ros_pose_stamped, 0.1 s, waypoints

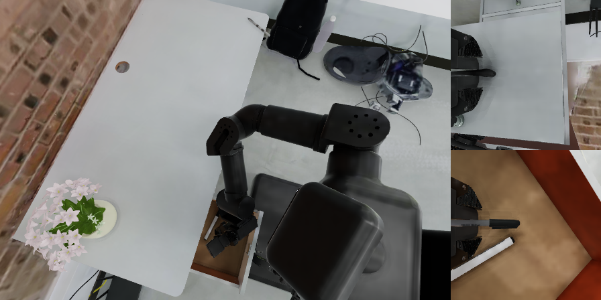R 230 107 -218, 27 32 -91, 77 -64 0, 9. L 74 139 -182, 97 -16 -17, 17 -4 99, 9. Camera 237 10 778, 8 -28 -96, -96 -29 0
right_pose: {position: {x: 0.2302, y: 0.1067, z: -0.2182}, orientation: {x: -0.886, y: -0.413, z: -0.193, w: 0.089}}
right_gripper: {position: 0.0085}
left_pose: {position: {x: 0.0745, y: 0.1388, z: -0.1816}, orientation: {x: 0.586, y: 0.492, z: 0.418, w: 0.489}}
left_gripper: {position: 0.0088}

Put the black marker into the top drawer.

right_pose: {position: {x: 0.2292, y: 0.1062, z: -0.2260}, orientation: {x: -0.886, y: -0.412, z: -0.191, w: 0.089}}
right_gripper: {position: 0.0001}
left_pose: {position: {x: 0.0747, y: 0.1388, z: -0.1816}, orientation: {x: 0.586, y: 0.493, z: 0.418, w: 0.489}}
left_gripper: {position: 0.0000}
